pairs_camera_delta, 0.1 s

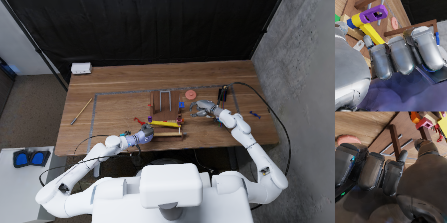R 147 7 1305, -49 46 74, 9 87 -49, 21, tips -59 -151 235, -56 -177 234, -27 -148 136, -6 -149 133, 15 -156 127. L -134 105 1298, -8 -53 85, 99 -16 0, 32, tips -55 151 229, -54 192 229, -23 156 128, -5 159 123, 14 165 116. Camera 1304, 0 -48 -87

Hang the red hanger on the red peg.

R: position x=+21 y=-8 z=-6 rotation rx=+0.1 ry=+0.2 rz=-0.3 grip=+2 thumb thumb_x=+0 thumb_y=+0 thumb_z=+0 index index_x=+0 index_y=+0 index_z=+0 middle middle_x=+0 middle_y=+0 middle_z=+0 | L: position x=-10 y=+2 z=+0 rotation rx=-2.3 ry=+0.1 rz=-3.4 grip=+3 thumb thumb_x=+0 thumb_y=+0 thumb_z=+0 index index_x=+0 index_y=+0 index_z=+0 ring ring_x=+0 ring_y=+0 ring_z=+0
